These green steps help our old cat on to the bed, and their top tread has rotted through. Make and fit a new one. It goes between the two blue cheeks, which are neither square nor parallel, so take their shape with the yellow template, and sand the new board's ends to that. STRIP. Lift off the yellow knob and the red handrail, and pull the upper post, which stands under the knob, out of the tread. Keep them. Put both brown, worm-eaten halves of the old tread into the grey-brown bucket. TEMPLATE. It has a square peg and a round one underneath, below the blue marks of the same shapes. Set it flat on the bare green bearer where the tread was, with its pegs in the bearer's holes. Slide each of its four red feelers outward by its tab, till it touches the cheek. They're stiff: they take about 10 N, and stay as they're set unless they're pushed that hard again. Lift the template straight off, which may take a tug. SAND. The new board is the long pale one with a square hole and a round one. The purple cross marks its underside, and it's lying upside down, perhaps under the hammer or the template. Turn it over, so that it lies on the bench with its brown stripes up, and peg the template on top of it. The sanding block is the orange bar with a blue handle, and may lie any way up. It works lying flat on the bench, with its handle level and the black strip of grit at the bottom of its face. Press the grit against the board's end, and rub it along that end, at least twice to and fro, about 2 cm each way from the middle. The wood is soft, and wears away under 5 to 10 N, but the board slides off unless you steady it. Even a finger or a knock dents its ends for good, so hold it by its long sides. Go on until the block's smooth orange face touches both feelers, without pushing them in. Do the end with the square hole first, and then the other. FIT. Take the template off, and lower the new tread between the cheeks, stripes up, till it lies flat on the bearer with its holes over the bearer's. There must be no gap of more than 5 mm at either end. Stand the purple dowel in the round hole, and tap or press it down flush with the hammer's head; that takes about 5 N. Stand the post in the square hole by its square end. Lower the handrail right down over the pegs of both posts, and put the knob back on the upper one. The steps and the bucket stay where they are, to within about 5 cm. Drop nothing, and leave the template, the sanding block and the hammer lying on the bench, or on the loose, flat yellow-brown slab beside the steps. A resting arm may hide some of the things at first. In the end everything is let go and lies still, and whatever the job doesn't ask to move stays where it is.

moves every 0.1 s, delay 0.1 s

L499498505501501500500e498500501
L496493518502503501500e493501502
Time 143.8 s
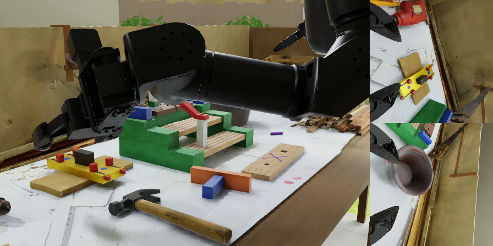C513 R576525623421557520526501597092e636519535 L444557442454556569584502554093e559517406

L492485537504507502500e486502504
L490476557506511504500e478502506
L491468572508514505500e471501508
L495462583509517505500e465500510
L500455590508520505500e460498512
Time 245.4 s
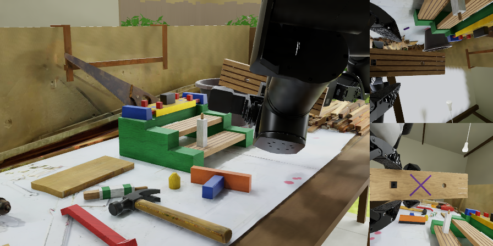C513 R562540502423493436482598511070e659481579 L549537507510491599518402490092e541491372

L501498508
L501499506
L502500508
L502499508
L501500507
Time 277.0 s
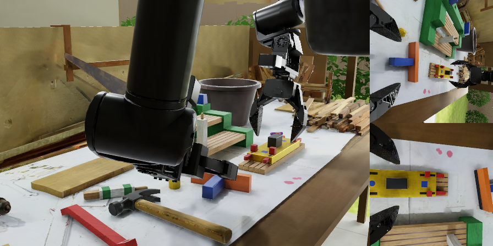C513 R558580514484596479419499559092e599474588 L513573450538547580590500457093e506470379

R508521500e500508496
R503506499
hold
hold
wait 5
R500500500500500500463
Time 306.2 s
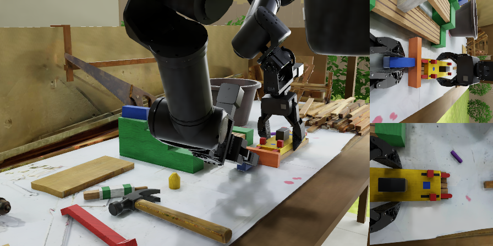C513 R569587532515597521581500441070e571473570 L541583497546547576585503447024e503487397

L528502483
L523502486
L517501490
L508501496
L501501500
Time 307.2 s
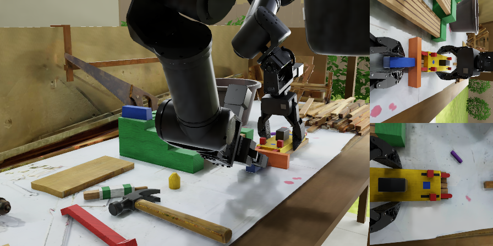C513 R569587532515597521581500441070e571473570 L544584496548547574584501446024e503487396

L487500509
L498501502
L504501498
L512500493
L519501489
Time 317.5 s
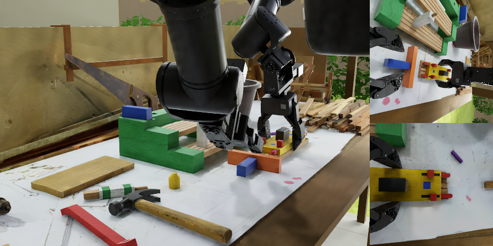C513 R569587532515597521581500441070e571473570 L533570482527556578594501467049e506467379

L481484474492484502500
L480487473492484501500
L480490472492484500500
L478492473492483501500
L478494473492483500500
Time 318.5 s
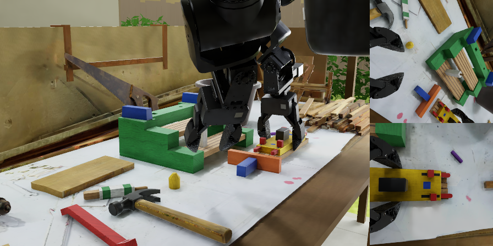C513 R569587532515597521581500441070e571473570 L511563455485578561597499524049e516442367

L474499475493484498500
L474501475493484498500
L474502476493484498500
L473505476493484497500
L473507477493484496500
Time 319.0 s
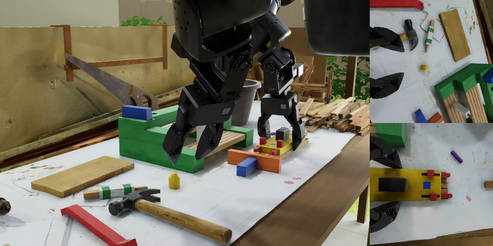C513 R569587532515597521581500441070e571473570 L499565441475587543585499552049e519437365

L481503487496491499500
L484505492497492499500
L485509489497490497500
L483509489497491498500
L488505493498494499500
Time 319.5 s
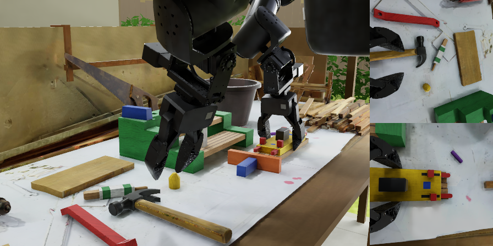C513 R569587532515597521581500441070e571473570 L490569433472591530573499569049e518439366

L492506498499496499500
L493508498498495499500
L493508499498495499500
L494506500499497499500
L495505500499497499500
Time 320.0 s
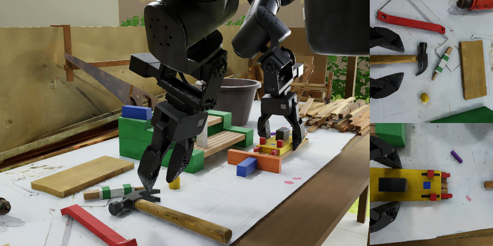C513 R569587532515597521581500441070e571473570 L487574431473593524566500575049e516442367

L495505499499497499500
L495505500499497499500
L495505500499497499500
L496502501
L497500501
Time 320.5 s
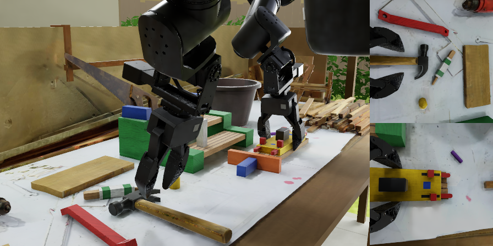C513 R569587532515597521581500441070e571473570 L486576430474594521562500578049e514445368

L498499501
L498499501
L498499501
L498499501
hold
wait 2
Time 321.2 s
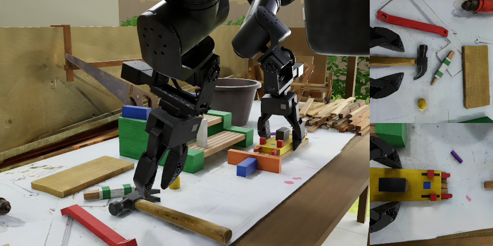C513 R569587532515597521581500441070e571473570 L485576430473594521562500578049e514445368

hold
R500500500500500500516
R500500500500500500516
R500500499500500500514
R500500499500500501507
hold
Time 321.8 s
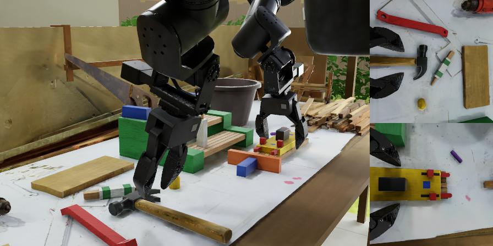C513 R569587532515597521581500442084e571473570 L485576430473594521562500579049e514445368

hold
hold
hold
R500497500498500501500
R500492500496500503500
R498489500495500504500
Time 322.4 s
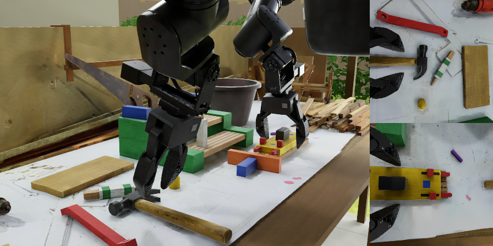C513 R570586532514597519581500442085e573473572 L485576430473594521562500579049e514445368

R498489500495500504500
R498490499495500504500
R499489499494500504500
R498489499494500504500
R498489500495500505500
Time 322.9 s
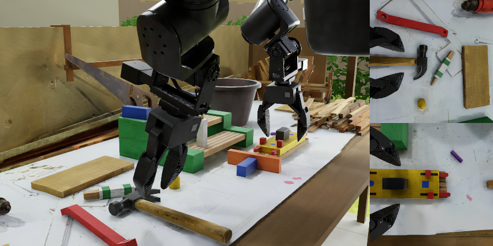C513 R570581532508599510581499442085e580468580 L485576430473594521562500579049e514445368

R498489499495500505500
R499489499494500504500e515487514
R498493500497500502500e507490508
R499497502
hold
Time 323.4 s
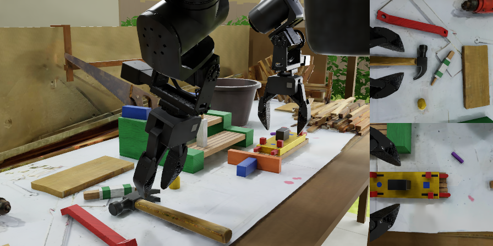C513 R569577532502600502581500441085e586464586 L485576430473594521562500579049e514445368

hold
hold
R499500500500500501460
R500500500500500501460
R500500500500500500460
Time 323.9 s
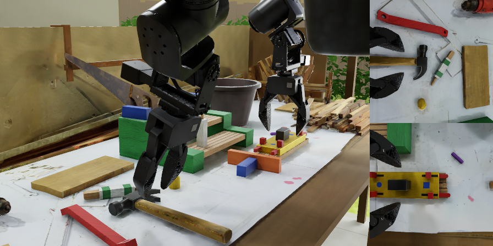C513 R569577532502600502581500441070e586464586 L485576430473594521562500579049e514445368

R500500500500500500460
R500500500500500500461
R500500500500500500472
R500500500500500500485
R500500500500500500486
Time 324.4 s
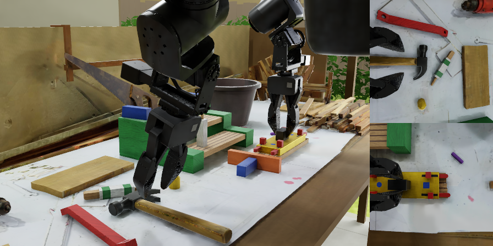C513 R569577532502600502581500441024e586464586 L485576430473594521562500579049e514445368

R500500500500500500486
R500496500
R500493500
R500490500
R499489500
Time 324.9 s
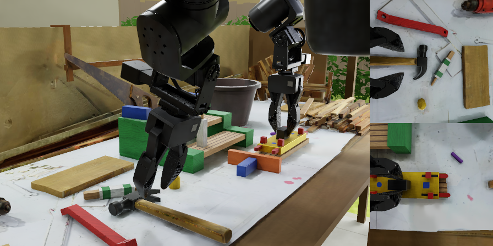C513 R569575532502600502581500441024e586463586 L485576430473594521562500579049e514445368

R498489500
R498490500
R498493501
R498497501
R499498501
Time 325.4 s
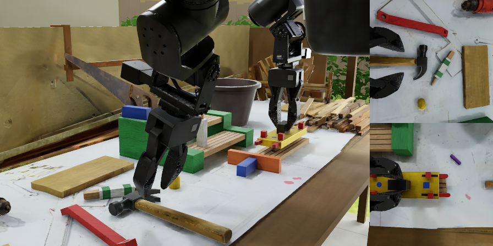C513 R569572532502600502581500441024e586461587 L485576430473594521562500579049e514445368

R499498500
R499498500
hold
hold
R511497504500497500490e506496504
R535492509501493501490e518490512
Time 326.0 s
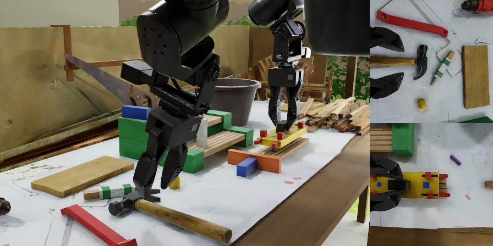C513 R569571532501600502582500442024e587460588 L485576430473594521562500579049e514445368

R556486510501490500490e526485516
R551487504499492499490e523487513
R524493500499496500490e511493506
R504498501
hold
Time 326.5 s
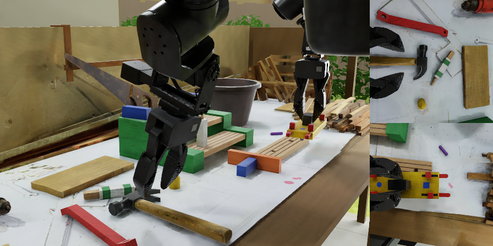C513 R587566534500600503587501451024e596456593 L485576430473594521562500579049e514445368

hold
hold
R511506503e508506502
R535518508501501499490e529518507
R559524508501502497490e546527508
R558519501499501495490e541522506
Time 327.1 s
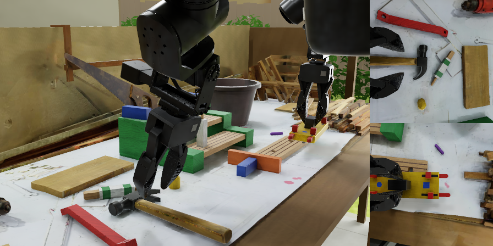C513 R597572538499600505587503451024e602459594 L485576430473594521562500579049e514445368

R532508497499501497490e520510502
R507502498
hold
R502500499
hold
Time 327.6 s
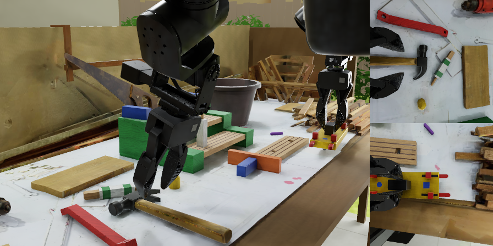C513 R604574538501600504587501450024e610464595 L485576430473594521562500579049e514445368

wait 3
R501502500
R500504500
R500505500
R500505500
R501505500
R501504500
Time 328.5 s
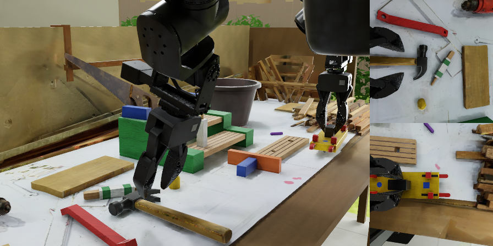C513 R604576537501600504587501450024e610465595 L485576430473594521562500579049e514445368

hold
hold
hold
hold
R500500500500500500540
R500500500500500500540
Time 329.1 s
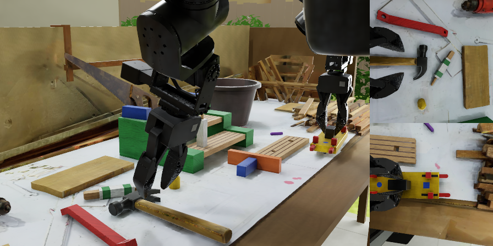C513 R605577537501600504587501450027e610465595 L485576430473594521562500579049e514445368

R500500500500500500540
R500500501500500500537
R500500501500500500525
R499500501500500500515
R499500500500500500506
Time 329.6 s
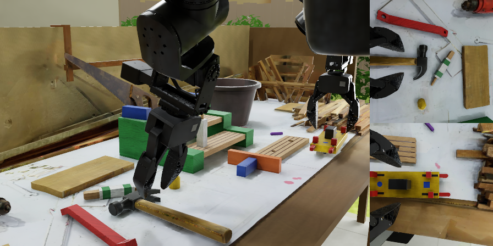C513 R605577537502600504587500450082e610465595 L485576430473594521562500579049e514445368

hold
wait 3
R500495500
R500491500
R499489501
R499489501
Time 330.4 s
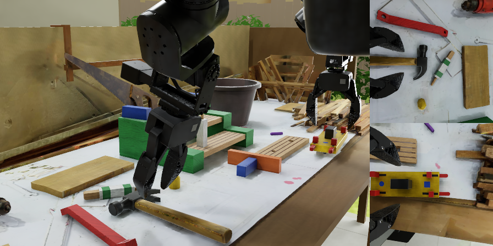C513 R605574537502600503587500450085e610464595 L485576430473594521562500579049e514445368

R499493501
R499497501
hold
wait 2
R495497500500499499500e494498499
R483490501501496499500e479494497
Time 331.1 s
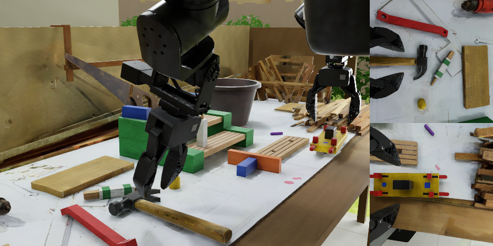C513 R605572537502600503587500450085e609462595 L485576430473594521562500579049e514445368

R467480500503492500500e462487493
R458471497503490500500e452482489
R458466493503490499500e453478485
R465468492503491499500e460479485
R476478493501493501500e475485489
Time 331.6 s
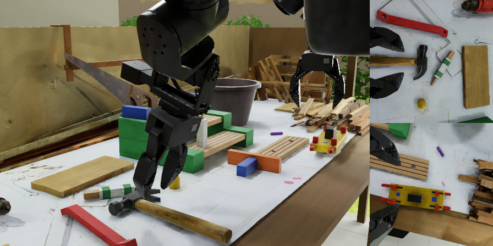C513 R591559535506599508593497463085e592456591 L485576430473594521562500579049e514445368

R489491497500497501500e491493496
R498498499
hold
hold
hold
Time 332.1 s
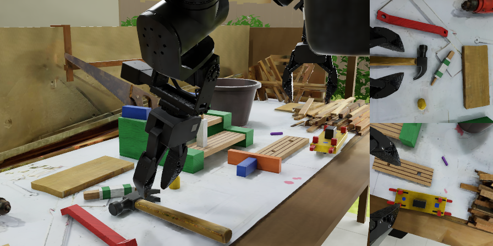C513 R586555534505599509594498467085e586453588 L485576430473594521562500579049e514445368

R498503500501501500500e497502498
R491510500502503499500e492507494
R484519499503507498500e487515490
R478527498504509498500e483521485
R474532497505511498500e480526481
R475534495506512498500e480528477
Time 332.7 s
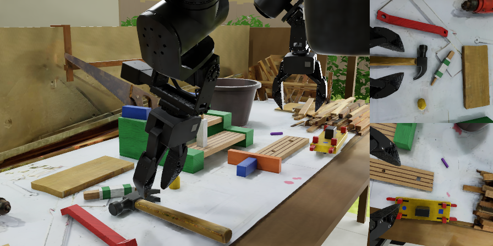C513 R579563534508599514590498457085e581459584 L485576430473594521562500579049e514445368

R477533493505511498500e482528476
R482530493504510498500e486526477
R487523493504508498500e489521481
R493515495503505499500e493513487
R497506497e497506494
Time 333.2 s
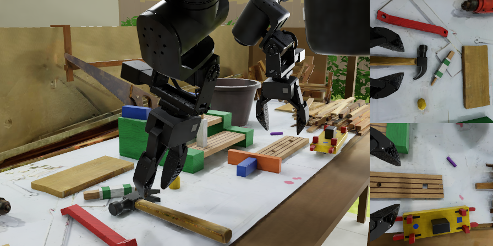C513 R569577532514597520582500442085e573470574 L485576430473594521562500579049e514445368

hold
hold
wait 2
R501510501e501505498
R504526502e503514496
R507530502e504516495
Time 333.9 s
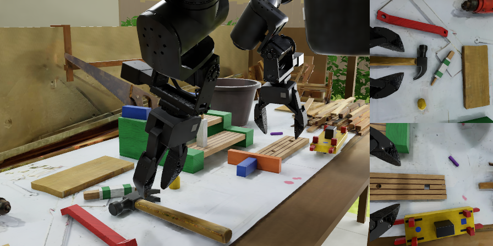C513 R568581532514597521581501442085e573472572 L485576430473594521562500579049e514445368

R507516501e503509497
R502504500
hold
hold
hold
R500500500500500500469
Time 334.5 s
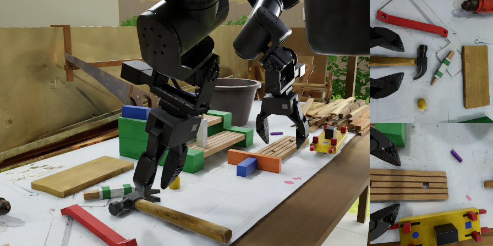C513 R570587532514597521581500441085e574476571 L485576430473594521562500579049e514445368

R500500500500500500469
R500500500500500500475
R501500500499500499485
R500500500500500499485
R500500500500500500485
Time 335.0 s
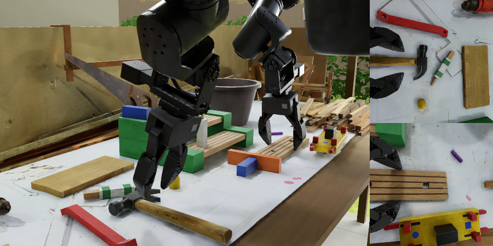C513 R570587532515597520581500442070e574475571 L485576430473594521562500579049e514445368

R500496501
R500491500
R499489501
R498488501
R499488502
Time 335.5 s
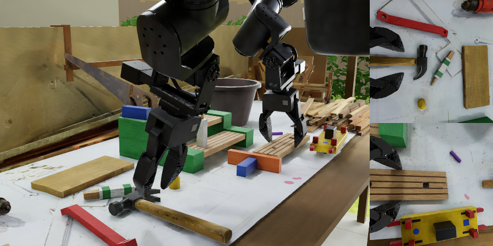C513 R570584531515597520581500442070e573474572 L485576430473594521562500579049e514445368

R499488501e495486502
R499492501e495489501
R499496502
hold
hold
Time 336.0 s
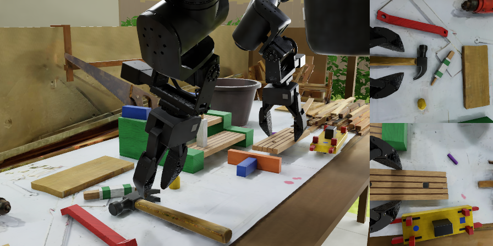C513 R570580532515597520581500441070e573469573 L485576430473594521562500579049e514445368

hold
R497495499499503501490e502496504
R488484497497512504490e508488514
R473468498494522508490e517477525
R459451501493530512490e526468533
R450438506493534514490e533463535
R450431511493534515490e537462532
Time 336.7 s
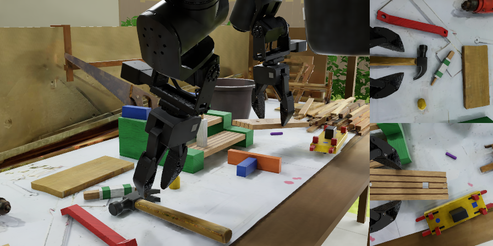C513 R559565530508599507556501417070e580461582 L485576430473594521562500579049e514445368

R455431515494531514490e538465526
R467441515496524511490e532473519
R479461511498515507490e521484510
R492483505499506503490e509494504
R498496502
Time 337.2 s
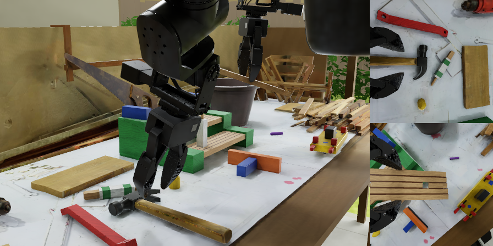C513 R543539535492600499516500401070e595447593 L485576430473594521562500579049e514445368

hold
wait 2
R497499500e500500500
R493499496499503501490e498501499
R487499492497507502490e497503499
R482498489495509502490e496504498
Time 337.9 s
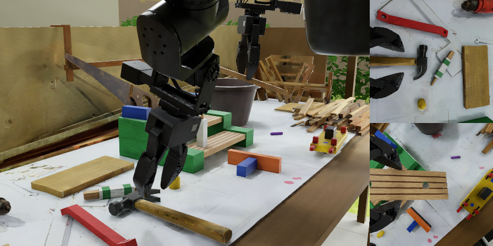C513 R541538535490600498512500401070e595448593 L485576430473594521562500579049e514445368

R476497487494512502490e494506497
R469496484493515503490e492507496
R465496484492518503490e491508495
R462494485491520503490e490509495
R458493486490522502490e490510494
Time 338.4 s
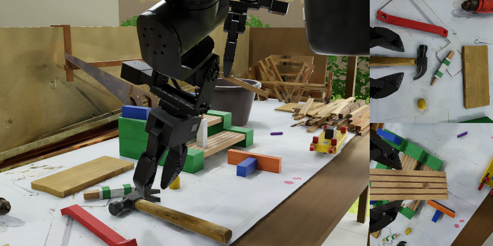C513 R526536528484598490485487402070e592451591 L485576430473594521562500579049e514445368

R455493488490524502490e489511493
R453493492489526502490e489512493
R455494495489527501490e490513492
R455495500489529500490e489514491
R457496504489529499490e489514491
